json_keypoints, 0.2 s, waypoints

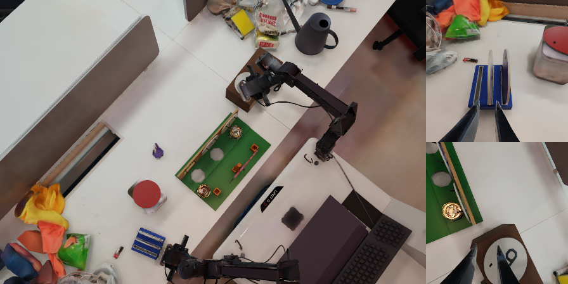R 391 -230 208, 38 42 -83, 90 -37 23, 25. L 241 438 103, 81 30 -50, 33 -94 -4, 19. Camera 152 249 1498, 16 -18 -97, -76 -65 0
{"right": {"points": [345.2, -280.2, 306.5, 370.9, -222.0, 202.3, 411.2, -238.5, 212.7]}, "left": {"points": [143.1, 401.9, 163.2, 247.2, 419.2, 102.8, 234.3, 456.4, 104.2]}}

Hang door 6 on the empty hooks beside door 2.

{"right": {"points": [364.1, -299.5, 298.8, 388.0, -244.0, 192.7, 426.7, -266.8, 199.2]}, "left": {"points": [143.2, 401.9, 163.3, 247.3, 419.0, 102.7, 234.3, 456.5, 104.1]}}
